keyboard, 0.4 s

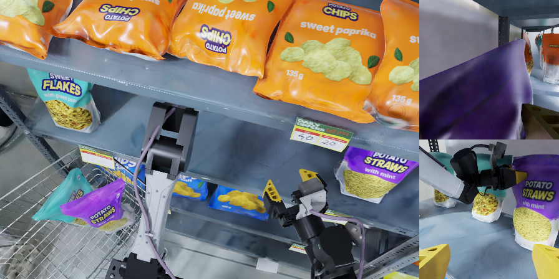R 164 841 324, -34 2 94, 94 0 34, 68. L 152 836 649, 99 -16 6, 6 -1 -100, 45. Camera 1059, 0 89 45, 100 0 0

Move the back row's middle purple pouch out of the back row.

R> x1 L> x45
